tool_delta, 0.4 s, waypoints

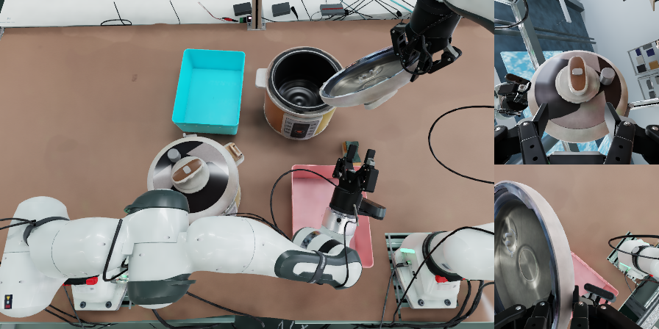R 337 537 390, 13 98 -17, 63 -21 -75, 21. L 287 727 293, 24 -46 86, -34 79 52, 68. Camera 1047, -2 94 33, 100 2 0

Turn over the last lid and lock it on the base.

R501500500500500500479 L506511555513506494501
